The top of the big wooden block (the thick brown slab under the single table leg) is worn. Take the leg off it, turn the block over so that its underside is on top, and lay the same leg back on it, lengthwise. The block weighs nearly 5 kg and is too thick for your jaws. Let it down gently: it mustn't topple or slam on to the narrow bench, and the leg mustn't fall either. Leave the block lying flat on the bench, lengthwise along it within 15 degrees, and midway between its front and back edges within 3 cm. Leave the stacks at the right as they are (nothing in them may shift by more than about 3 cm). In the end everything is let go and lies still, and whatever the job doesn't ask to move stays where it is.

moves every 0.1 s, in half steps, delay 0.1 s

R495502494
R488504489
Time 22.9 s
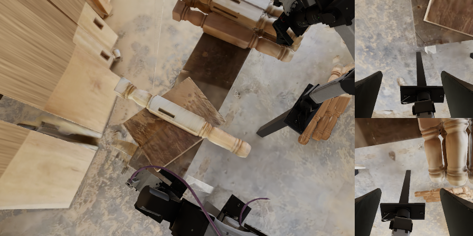C578 R595731387462588529561500579087 L487732245462588529562501579087

R471508472503498503500
R458510460502498506500
R442510439505498509500
R435508427508502512500
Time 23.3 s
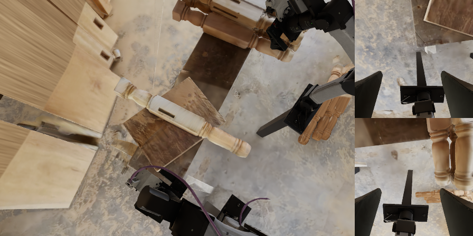C578 R587735380460588526556501583087 L487732245462588529562501579087

R420512413509502513500
R415516410509506513500
R411520408507508515500
R409520409507510515500
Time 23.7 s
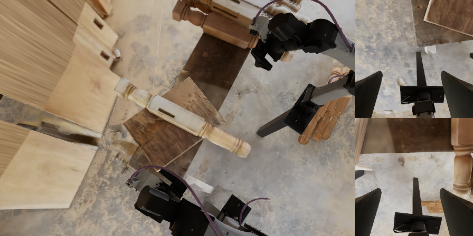C578 R571738363452584526549501587087 L487732245462588529562501579087

R406524412509510513500
R402530413508510512500
R401534416509510511500
R401532416508508512500
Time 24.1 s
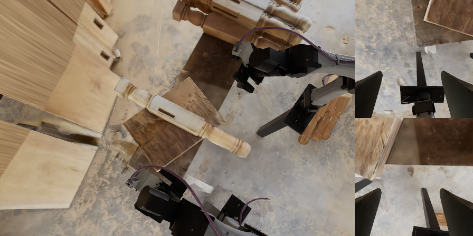C578 R554743345446580527546501589087 L487732245462588529562501579087

R397524414509508513500
R392514414510506518500
R386506413510506523500
R387506415510506523500
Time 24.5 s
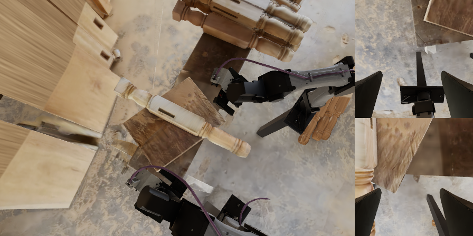C578 R537752328443577528543499590087 L487732245462588529562501579087

R397508423508508522500
R403510427508508522500
R419504443507508520500
R431498454506508519500
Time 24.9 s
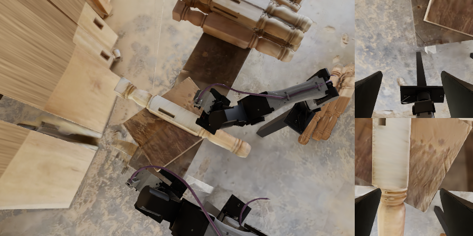C578 R522758314438572531542498591087 L487732245462588529562501579087

R448490471504508517500
R459484480503506516500
R474480491502506514500
R479476494500506513500
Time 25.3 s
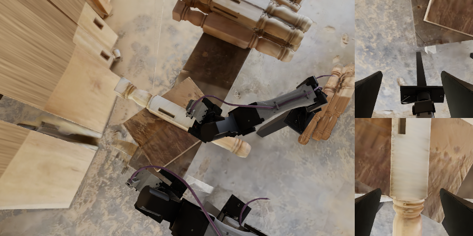C578 R516760310436570533543498590087 L487732245462588529562501579087

R485478497501506510500
R486480496501504510500
R487482498502504509500
R489484496501504507500
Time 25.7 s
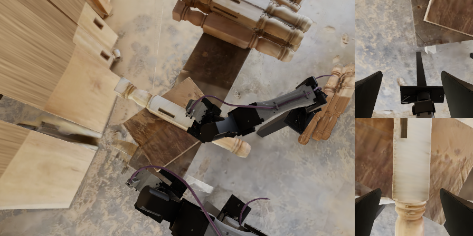C578 R516759310435569533544498590087 L487732245462588529562501579087

R489486496501502507500
R493490498
R497496500
hold
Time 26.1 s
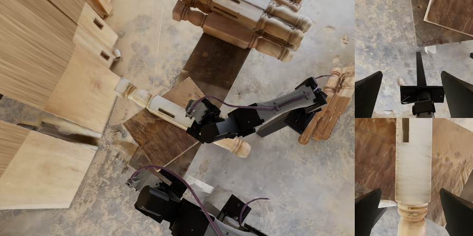C578 R515757310434567534545499589087 L487732245462588529562501579087

hold
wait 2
R490506506
R481514511499500498500
R460534527499502496500
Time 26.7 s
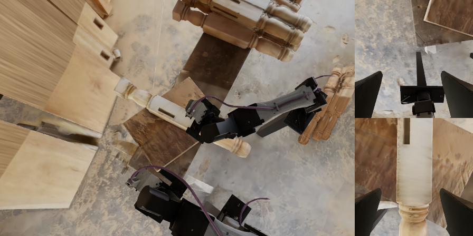C578 R513757309433566534545500589087 L487732245462588529562501579087

R445550540498502491500
R440560549498502491500
R445560547498500491500
R456552532498496494500
